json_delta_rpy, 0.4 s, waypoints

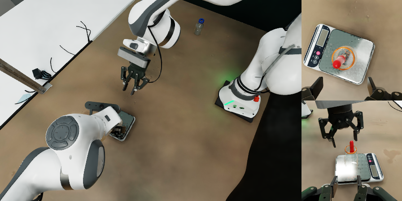R 465 -198 182, 0 78 -63, 100 0 1, 41. L 446 -22 126, 8 -19 -98, -91 -42 1, 84. Camera 230 -8 762, 20 -32 -93, -85 -52 0

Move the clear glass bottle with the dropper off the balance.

{"right": {"position": {"x": -27.9, "y": -120.0, "z": -0.3}, "rotation": {"roll": 0.3, "pitch": 0.0, "yaw": -10.4}, "grip": 0.93}, "left": {"position": {"x": 19.1, "y": -37.8, "z": -9.2}, "rotation": {"roll": 0.1, "pitch": 0.0, "yaw": 0.0}, "grip": 0.48}}
